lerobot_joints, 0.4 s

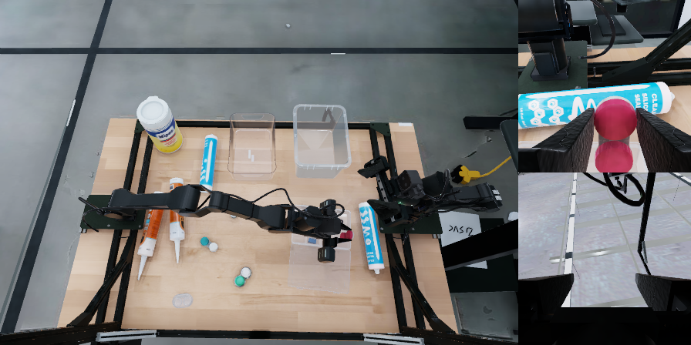R joints 6 0 1 31 1 5, -13 -258 326, -5 85 53, -99 -13 10, 80. L joints -6 155 125 11 -1 1, -87 -263 102, -10 -94 -31, -99 11 0, 28. Camera -289 9 1040, 40 0 -92, 1 -100 0
{"right_j1.pos": 6.0, "right_j2.pos": 0.0, "right_j3.pos": 1.2, "right_j4.pos": 30.9, "right_j5.pos": 1.2, "right_j6.pos": 5.4, "right_grip.pos": 100, "left_j1.pos": -5.7, "left_j2.pos": 154.6, "left_j3.pos": 125.5, "left_j4.pos": 10.9, "left_j5.pos": -1.3, "left_j6.pos": 0.7, "left_grip.pos": 36}

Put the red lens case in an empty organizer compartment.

{"right_j1.pos": 6.0, "right_j2.pos": 0.0, "right_j3.pos": 1.2, "right_j4.pos": 30.9, "right_j5.pos": 1.2, "right_j6.pos": 5.4, "right_grip.pos": 100, "left_j1.pos": -5.6, "left_j2.pos": 158.9, "left_j3.pos": 124.4, "left_j4.pos": 15.8, "left_j5.pos": -1.2, "left_j6.pos": 0.8, "left_grip.pos": 0}
